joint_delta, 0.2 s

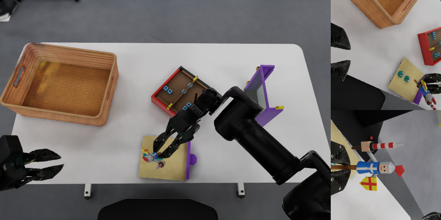R joints -39 -29 54 -83 -4 -11 88, 314 7 99, -51 58 -64, 70 71 8, 9. L joints 74 61 57 -144 36 36 -40, 269 296 161, 30 -49 -82, -86 -52 0, 21. Camera 146 -6 872, 39 -1 -92, 2 -100 2

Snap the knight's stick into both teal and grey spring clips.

R473524518545526407520491 L502497501499499499498501
